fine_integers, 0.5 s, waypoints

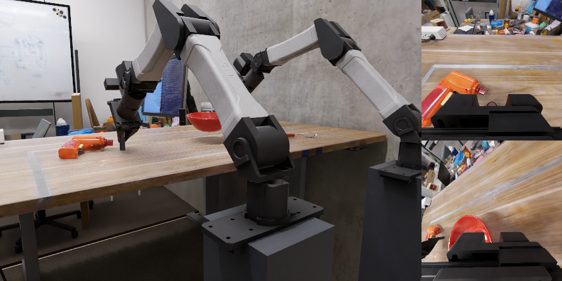R 574 -120 82, 63 28 -73, -16 -87 -47, 4. L 618 257 38, 80 1 -59, 2 -100 0, 15. Camera -309 571 202, 80 -57 -18, -58 -82 0
57407,-12009,8189,-25547,4292,-8630,433,61804,25701,3767,-27968,-232,-14111,1468

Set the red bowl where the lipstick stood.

54437,-9560,7571,-25571,4362,-8576,0,61625,25645,3505,-28012,-262,-13996,4634
